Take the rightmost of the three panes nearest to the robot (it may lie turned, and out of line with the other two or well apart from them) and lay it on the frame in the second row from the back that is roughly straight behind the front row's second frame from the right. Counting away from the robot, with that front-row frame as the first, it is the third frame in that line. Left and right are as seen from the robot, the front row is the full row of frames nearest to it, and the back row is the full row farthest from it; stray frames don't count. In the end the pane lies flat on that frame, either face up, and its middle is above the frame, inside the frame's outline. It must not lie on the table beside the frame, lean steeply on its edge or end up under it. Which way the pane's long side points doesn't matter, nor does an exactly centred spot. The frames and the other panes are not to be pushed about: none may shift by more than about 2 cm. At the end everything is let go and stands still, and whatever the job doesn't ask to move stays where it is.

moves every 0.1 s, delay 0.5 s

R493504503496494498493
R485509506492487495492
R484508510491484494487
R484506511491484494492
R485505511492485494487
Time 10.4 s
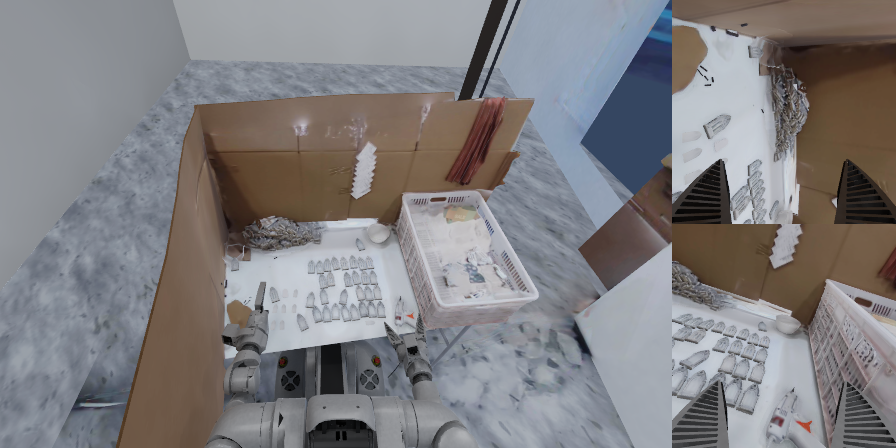C547 R571767380499537593596473512119e549729217 L443750392498538593501407538119e456753237

R485506512492485493491
R487508512491484493488
R489508512491484493492
R489508512492485494487e552512561
R491509512492485493492e548503559
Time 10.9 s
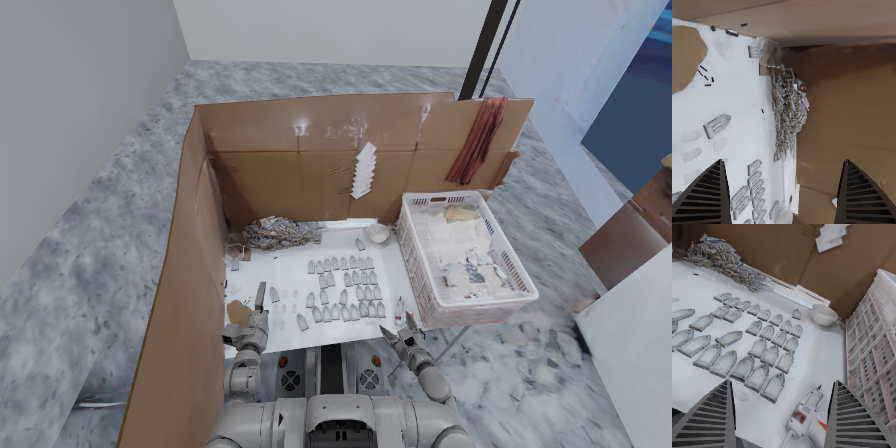C547 R563773382482552583588470538099e566744228 L443750392498538593501407538119e456753237

R491510511491484493500
R490511511491484494500
R493511512491485494500
R494512512491485493500e539474555
R495511513492484493500e538468553
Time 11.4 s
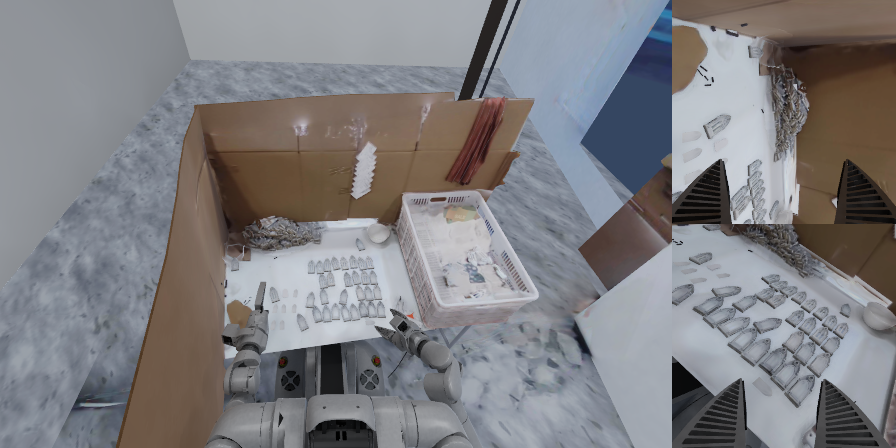C547 R555779385467568565570471565076e593754256 L443750392498538593501407538119e456753237

R499510515493485492500
R499510515493485493500
R499508516493485493500
R500506516493487494500e512468549
R500501518495489495500e509471542
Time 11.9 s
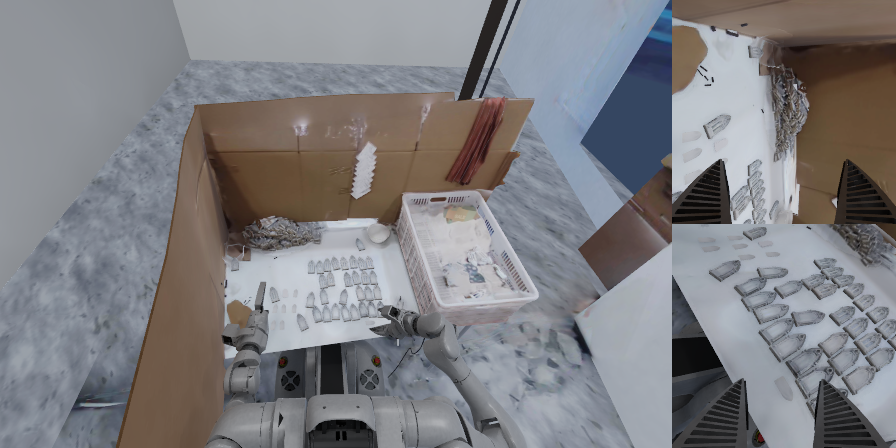C547 R548788387458581540545480587074e611748284 L443750392498538593501407538119e456753237

R505498521498492495500
R502494515500495498500
R499497511500496499500
R498504504498495499500e502487516
R498503505497495499500e503484517
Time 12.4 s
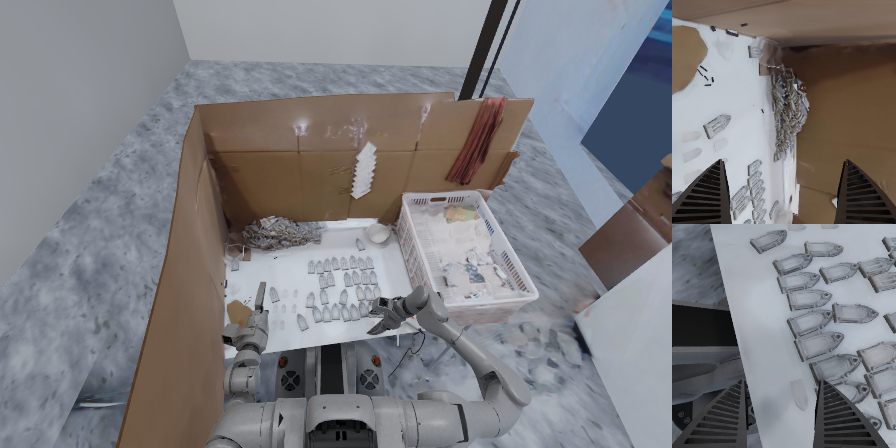C547 R545797388460591513518494598074e619736306 L443750392498538593501407538119e456753237

R504497512499497498500
R501498509499496498500
R498502505499496499500
R497502505498496499500e499489513
R499501503499497499500e503485511
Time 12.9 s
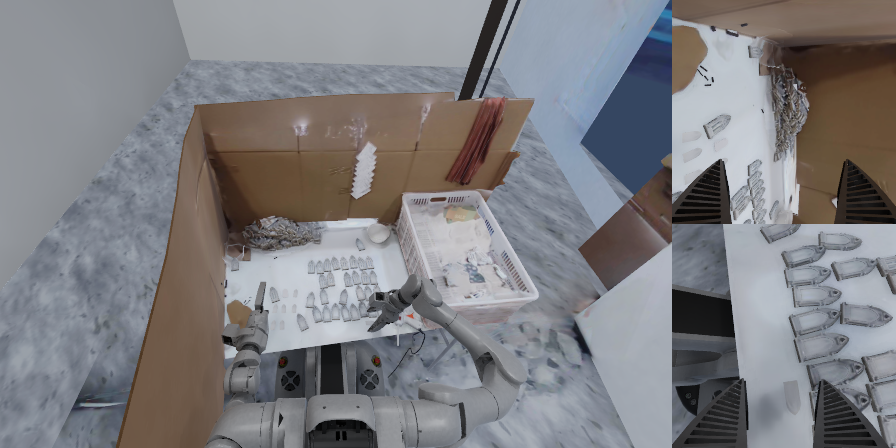C547 R544799390462593505508498600074e619730317 L443750392498538593501407538119e456753237

R502492511
R501496505
hold
hold
hold
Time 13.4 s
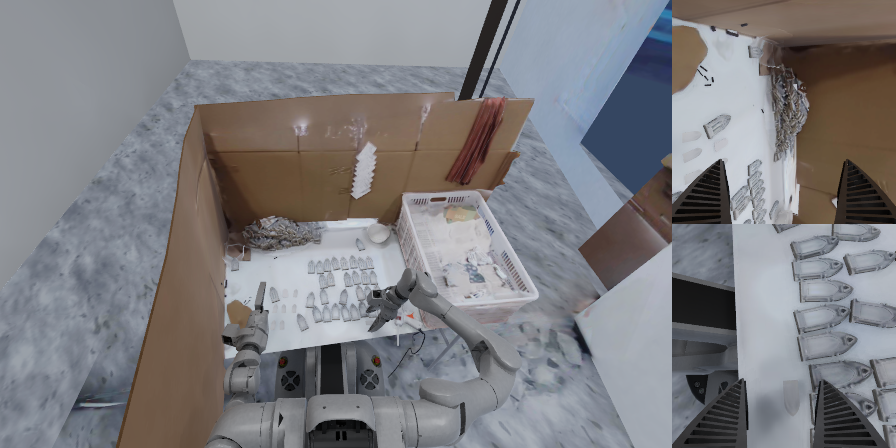C547 R544802391465594498501502600074e618727323 L443750392498538593501407538119e456753237

R499502499500500500460
R499504499500500500460
R499506498499500500472
R499507498e504490502
R500507499e506488502
R504498508
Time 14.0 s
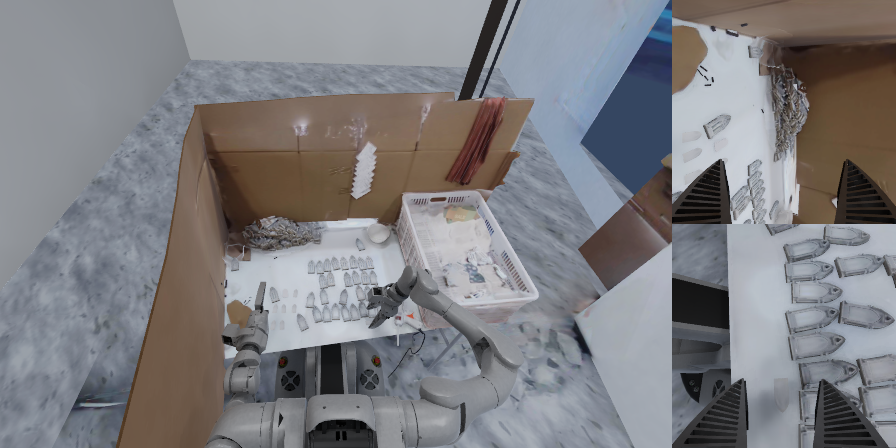C547 R545800394465594500501500600064e619725324 L443750392498538593501407538119e456753237

R502501504
R500505501
R500506500
R500507499e504493500
R500507499e504491501
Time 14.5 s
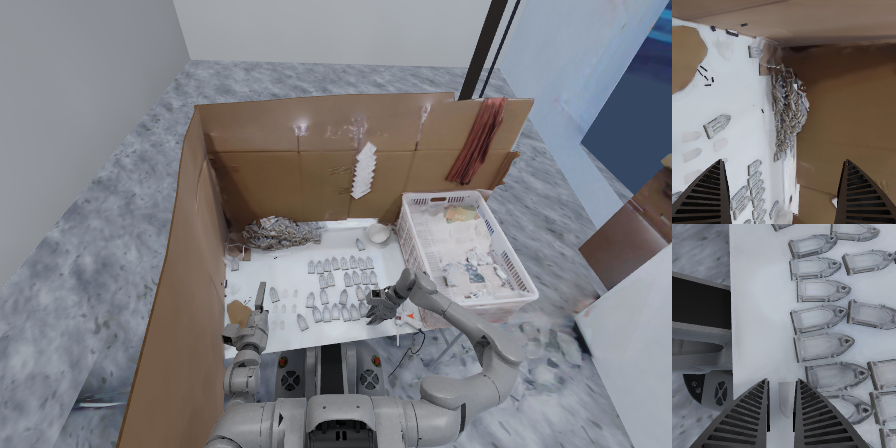C547 R544803392465594499500502600026e619723324 L443750392498538593501407538119e456753237

R500500500500500500500
R500500500
hold
hold
hold
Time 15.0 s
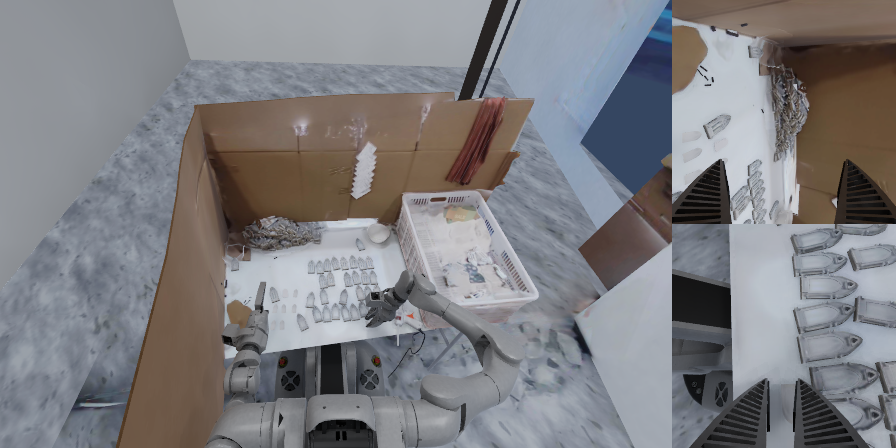C547 R543806391465594498500502600026e620722324 L443750392498538593501407538119e456753237

hold
hold
hold
R501502502501500500500
R502503503502501500500
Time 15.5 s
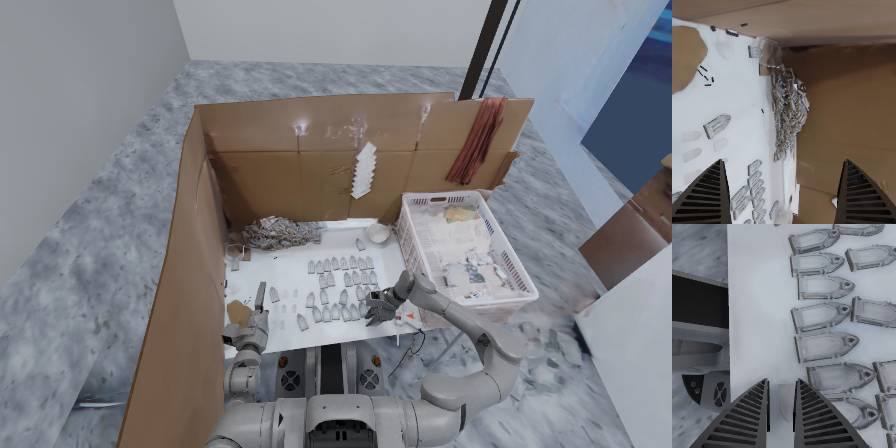C547 R543806392465594498500502600026e620721325 L443750392498538593501407538119e456753237

R503504504
R502504501
R501504502
R500504501e502495501
R500504501e502494501
R500500500500500500500
R500500500
hold
